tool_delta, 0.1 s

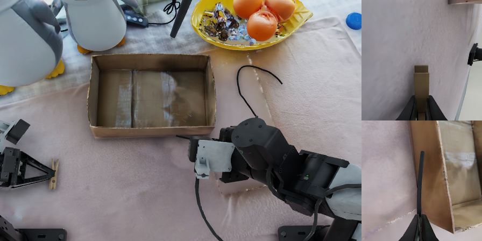R 97 646 199, -51 71 49, 7 -53 85, 3. L -240 694 141, 86 51 1, 51 -86 2, 10. Camera 709, 5 93 36, 100 -5 0

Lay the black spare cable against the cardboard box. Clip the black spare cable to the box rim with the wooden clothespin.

R500500500500500500497 L499497502501499500493
